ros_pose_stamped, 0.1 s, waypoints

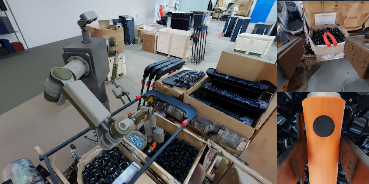R 480 -265 124, 14 -15 -98, -77 61 -20, 36. L 211 131 198, 59 -67 -46, -74 -67 3, 60. Camera 417 -862 1002, -8 82 -56, 100 10 0
right_pose: {position: {x: 0.4805, y: -0.2647, z: 0.1242}, orientation: {x: -0.432, y: 0.896, z: -0.096, w: 0.032}}
right_gripper: {position: 0.0360}
left_pose: {position: {x: 0.2106, y: 0.1312, z: 0.1979}, orientation: {x: 0.785, y: -0.337, z: 0.469, w: 0.223}}
left_gripper: {position: 0.0599}

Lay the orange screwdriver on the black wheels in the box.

right_pose: {position: {x: 0.4801, y: -0.2648, z: 0.1247}, orientation: {x: -0.430, y: 0.897, z: -0.096, w: 0.029}}
right_gripper: {position: 0.0496}
left_pose: {position: {x: 0.2108, y: 0.1315, z: 0.1969}, orientation: {x: 0.787, y: -0.336, z: 0.467, w: 0.222}}
left_gripper: {position: 0.0585}
